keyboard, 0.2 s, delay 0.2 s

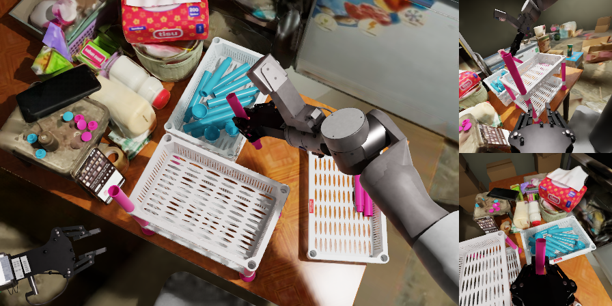R 25 775 352, -61 65 44, 65 10 75, 19. L -238 790 115, 90 25 37, 33 18 -93, 28. Camera 1018, 0 94 34, 100 0 0

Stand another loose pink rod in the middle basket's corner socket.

R> a20 r11 s4 i2 q3 j3 x19 L> x1
